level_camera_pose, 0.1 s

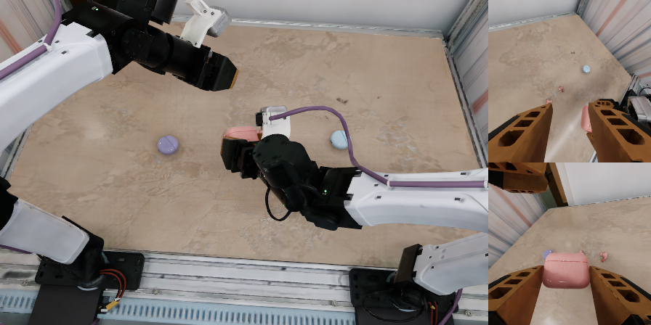R 13 563 361, -44 41 80, 89 33 32, 60. L -31 475 448, 67 68 30, 65 -35 -67, 43. Camera 716, 2 87 48, 100 -2 0
R503641340456541580589533532060 L492619362567568530565465433043

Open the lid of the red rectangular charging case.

R506626345447519582581539543056 L500612360570568524565455438043
